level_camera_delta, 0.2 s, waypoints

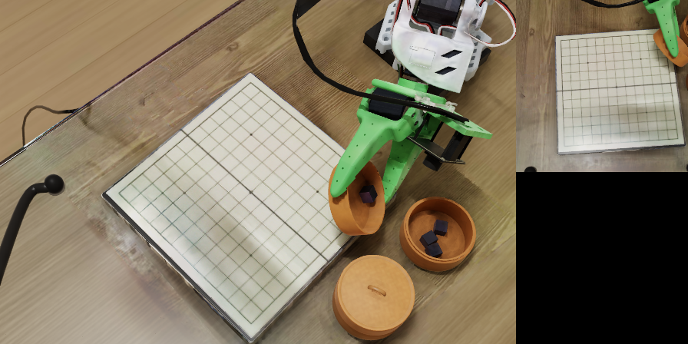R 99 506 241, -25 60 -76, 68 67 30, 59. Camera 567, 0 89 45, 100 0 0

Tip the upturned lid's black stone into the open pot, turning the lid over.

R524501492505478511495
